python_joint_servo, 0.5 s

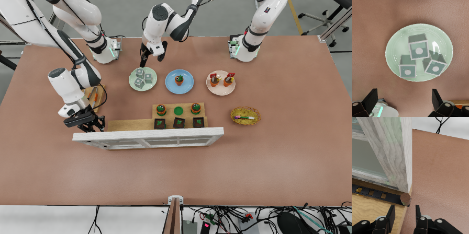R joints -13 20 19 -136 -19 189 3, 632 -408 137, 55 18 -82, 33 -95 1, 36. L joints 52 -54 -111 -100 -79 124 -111, 183 -192 174, -6 -41 -91, 99 -16 1, 86. Camera 823 26 935, -33 -2 -94, 0 100 -2
right.servo_j([-0.230, 0.341, 0.326, -2.373, -0.324, 3.297, 0.057])
right.gripper.move(0.036)
left.servo_j([0.906, -0.941, -1.944, -1.742, -1.386, 2.171, -1.938])
left.gripper.move(0.086)

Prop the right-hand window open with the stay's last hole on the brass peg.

right.servo_j([-0.177, 0.455, 0.280, -2.282, -0.323, 3.335, 0.045])
right.gripper.move(0.035)
